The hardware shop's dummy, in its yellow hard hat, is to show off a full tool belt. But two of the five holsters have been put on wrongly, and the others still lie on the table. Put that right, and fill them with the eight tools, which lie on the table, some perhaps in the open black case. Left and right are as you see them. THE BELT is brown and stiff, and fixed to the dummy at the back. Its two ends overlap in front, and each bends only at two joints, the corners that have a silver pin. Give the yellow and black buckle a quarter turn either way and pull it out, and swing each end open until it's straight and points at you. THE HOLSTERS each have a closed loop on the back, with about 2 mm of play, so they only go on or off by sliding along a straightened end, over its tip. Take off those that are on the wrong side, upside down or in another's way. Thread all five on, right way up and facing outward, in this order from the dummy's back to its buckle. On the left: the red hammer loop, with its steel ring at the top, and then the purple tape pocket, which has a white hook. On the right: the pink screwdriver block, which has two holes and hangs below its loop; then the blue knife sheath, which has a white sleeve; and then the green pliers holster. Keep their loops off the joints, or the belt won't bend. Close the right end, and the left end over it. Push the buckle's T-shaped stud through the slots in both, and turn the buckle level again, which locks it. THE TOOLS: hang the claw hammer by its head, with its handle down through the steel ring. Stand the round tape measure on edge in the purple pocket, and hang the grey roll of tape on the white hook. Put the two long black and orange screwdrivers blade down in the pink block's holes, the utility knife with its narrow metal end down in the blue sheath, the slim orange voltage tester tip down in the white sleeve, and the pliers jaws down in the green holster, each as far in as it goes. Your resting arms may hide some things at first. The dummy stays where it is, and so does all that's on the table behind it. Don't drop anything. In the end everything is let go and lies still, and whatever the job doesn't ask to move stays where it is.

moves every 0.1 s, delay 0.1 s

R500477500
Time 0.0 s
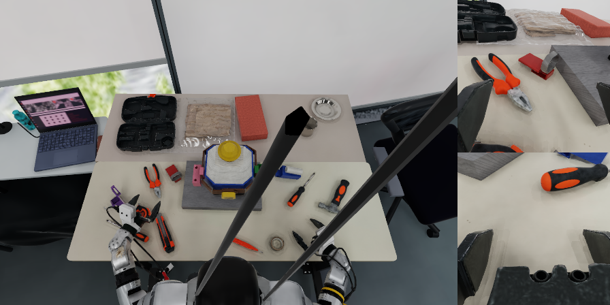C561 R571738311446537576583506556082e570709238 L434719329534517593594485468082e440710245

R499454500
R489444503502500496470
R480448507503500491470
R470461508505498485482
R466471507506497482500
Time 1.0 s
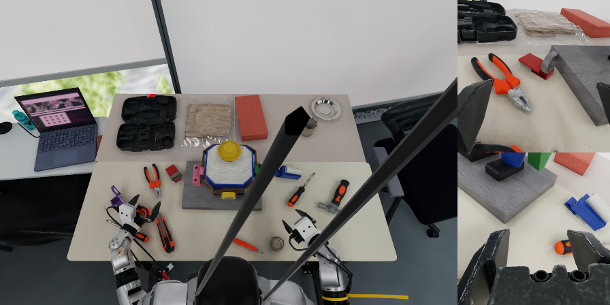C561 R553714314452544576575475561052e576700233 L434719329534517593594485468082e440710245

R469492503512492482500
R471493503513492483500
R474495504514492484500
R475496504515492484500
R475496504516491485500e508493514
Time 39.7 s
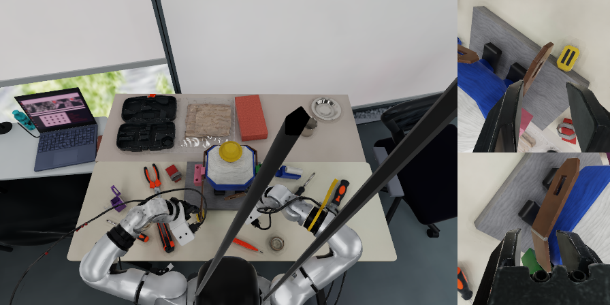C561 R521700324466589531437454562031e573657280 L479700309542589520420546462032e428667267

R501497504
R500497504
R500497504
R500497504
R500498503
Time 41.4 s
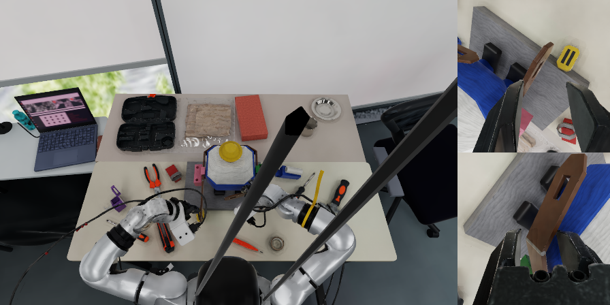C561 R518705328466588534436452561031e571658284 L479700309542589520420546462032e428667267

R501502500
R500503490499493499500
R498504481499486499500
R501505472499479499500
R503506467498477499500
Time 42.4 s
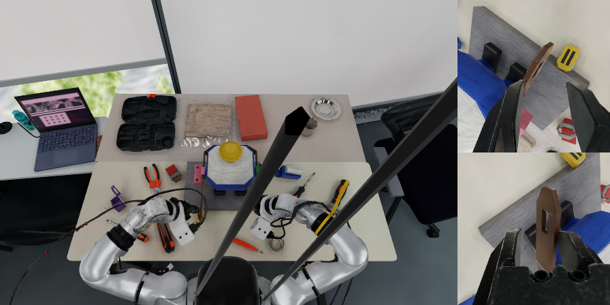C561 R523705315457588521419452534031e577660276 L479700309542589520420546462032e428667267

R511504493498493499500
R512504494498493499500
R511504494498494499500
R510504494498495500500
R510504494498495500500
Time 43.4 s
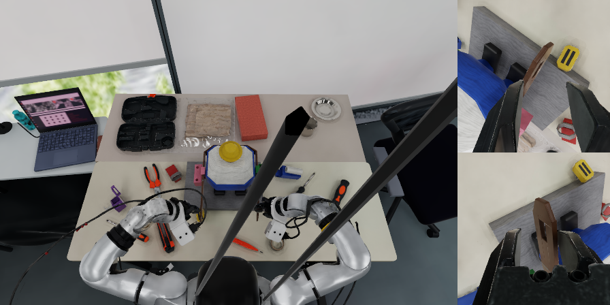C561 R529706313455588515415452521031e578661274 L479700309542589520420546462032e428667267

R503503497
R502503497
R502503498
R501503498
R501502499
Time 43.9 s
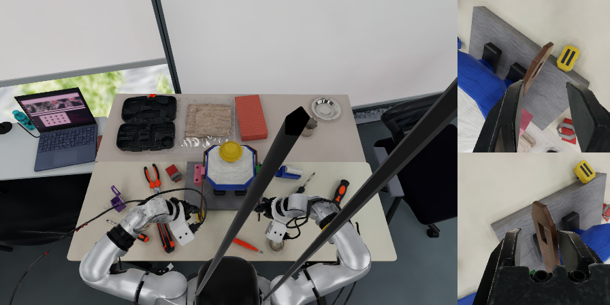C561 R530706313455588514414453522031e578661273 L479700309542589520420546462032e428667267

hold
hold
R506487497500500501500
R511474495500501502500
R511476499504504508540
R507485504507507514540
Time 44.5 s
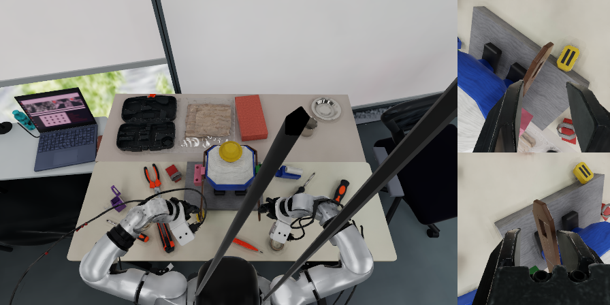C561 R533702312455588514415453523039e579660271 L479700309542589520420546462032e428667267

R501491507511507518537
R500493509513507517517
R500494512513508517506
R501496514513508517500
R503498517512509517500
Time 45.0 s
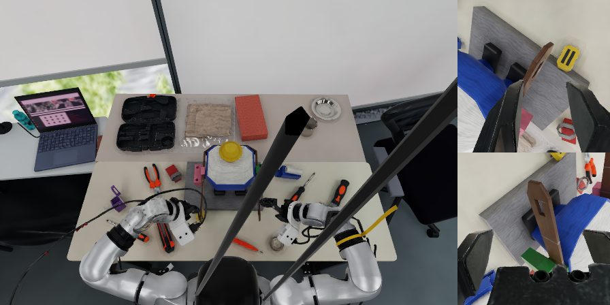C561 R535700314438572532433430526081e582662262 L479700309542589520420546462032e428667267

R506501518512509517500
R507502520512508518500
R509504522512508518500
R508505524512507518500
R507506524513506519500
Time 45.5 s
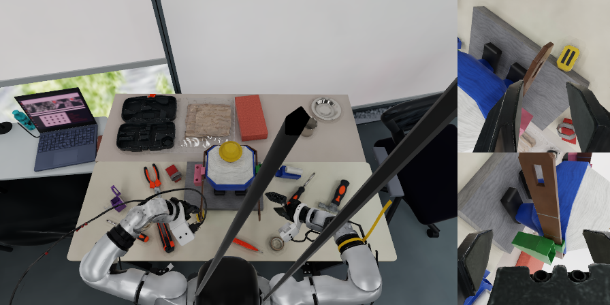C561 R538703322428547550458412522081e582664262 L479700309542589520420546462032e428667267

R506506526514506518500
R506506527514507518500
R505505529514508517500
R506505527512507515500
R506502523510506512500
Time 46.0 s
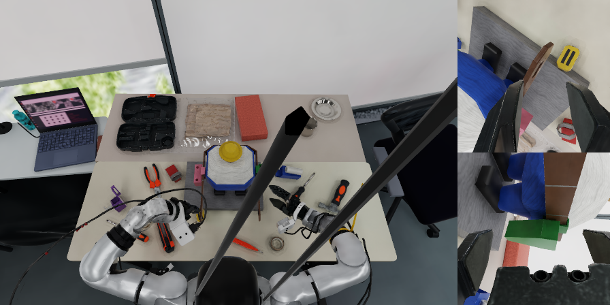C561 R539709332424519562485402511081e581670272 L479700309542589520420546462032e428667267

R507499520508506510500e495519511
R505499517507505508500e496517508
R503495517507504507500
R501492515507503506500
R503495512505503506500
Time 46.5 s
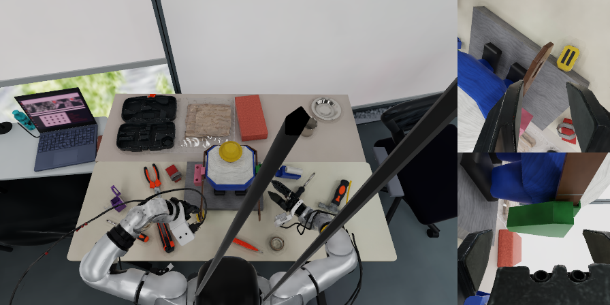C561 R540713339427505568497400504081e578679278 L479700309542589520420546462032e428667267

R503495511504503506500
R502495511504503506500
R502496510504503506500
R502495508504502504500
R502493506503501503500
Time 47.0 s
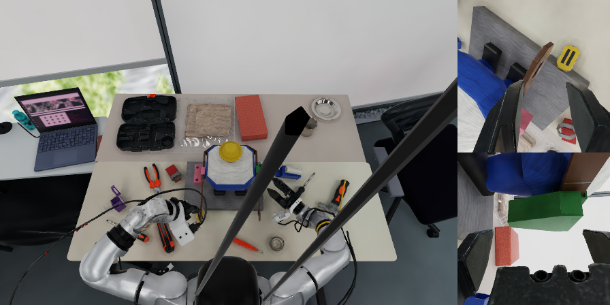C561 R540714342428499570503400502081e576683281 L479700309542589520420546462032e428667267

R501492504503501502500
R499492503503501502500
R499492503503501502500
R500492502502501502500
R501494502
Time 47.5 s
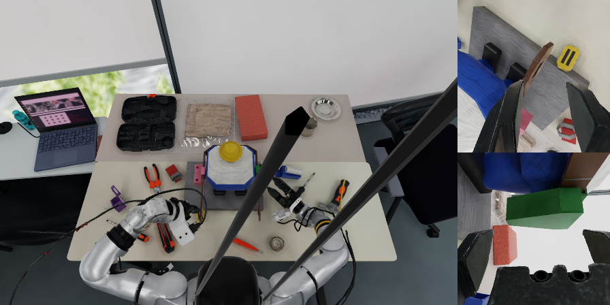C561 R541714343429498570504400501081e576683281 L479700309542589520420546462032e428667267

R500495501
R500497501
hold
hold
hold
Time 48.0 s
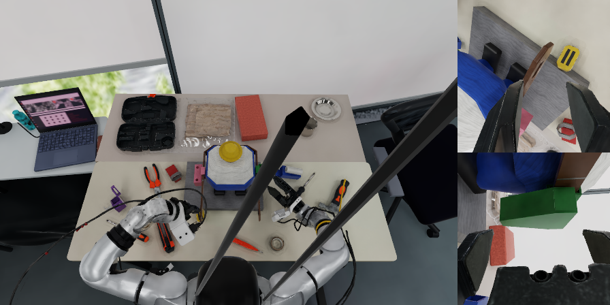C561 R540712344429496571505400500081e576683281 L479700309542589520420546462032e428667267

hold
R495500506500500498500
R490499511
R488500513500499497500
R489501511500499497500
R492501509499500497500
R493501506
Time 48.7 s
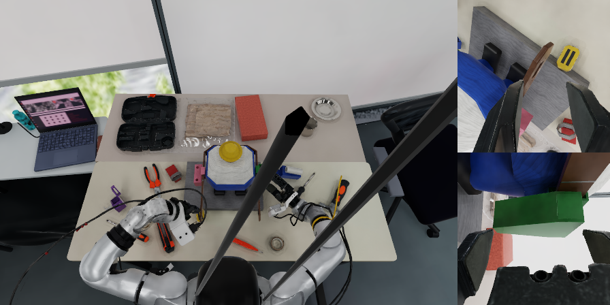C561 R537712348429498570501400499081e574683284 L479700309542589520420546462032e428667267

R492500506
R491500506
R491500506
R494500506500500499500
R495500504
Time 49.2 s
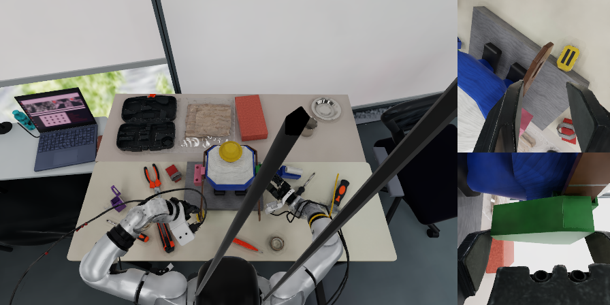C561 R534712350429500571500400500082e572684285 L479700309542589520420546462032e428667267

R497500503
R497500501
R497500501
R498500500500499500460
R498499500500499500460
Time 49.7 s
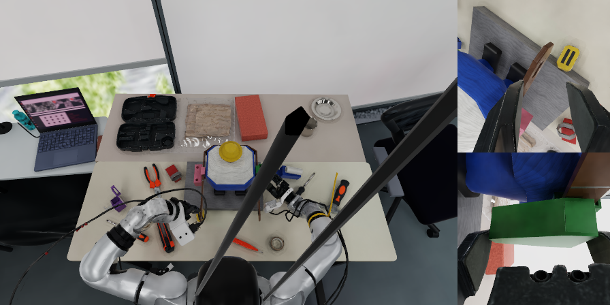C561 R534712351429500571499400500079e572684286 L479700309542589520420546462032e428667267

R498499500501499501460
R498499500501499501460
R498499500501499500460
hold
hold
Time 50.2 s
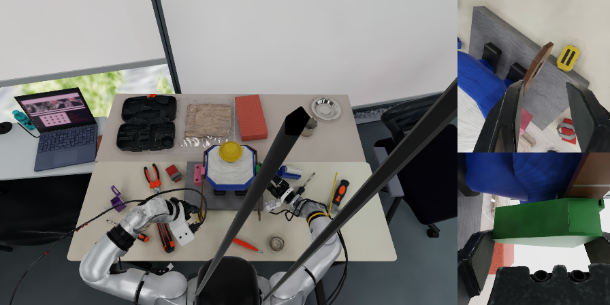C561 R534712351429500571499400500076e572684286 L479700309542589520420546462032e428667267

hold
hold
R499498494
R499498488
R499498480
R499499474
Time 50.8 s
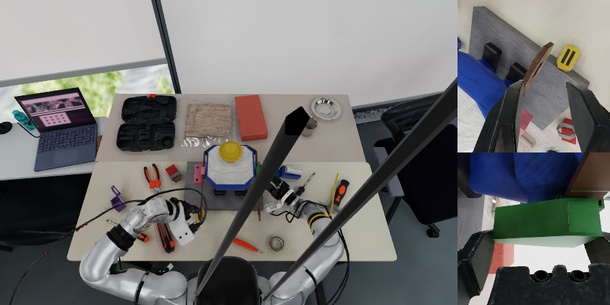C561 R534712349429501570498400500076e573683284 L479700309542589520420546462032e428667267

R498499471
R498499470
R498499470
R498500469
R499500469
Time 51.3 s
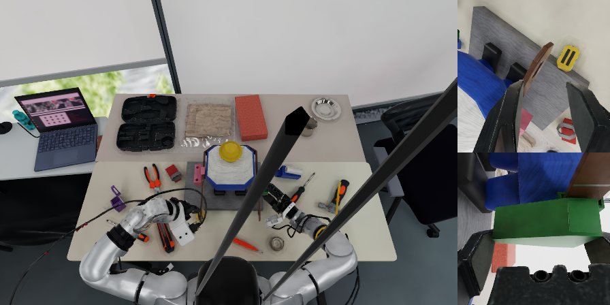C561 R534712336429501571498400500076e579679276 L479700309542589520420546462032e428667267

R499500469
R499500469500500501490
R499500468
R499500467
R499500467
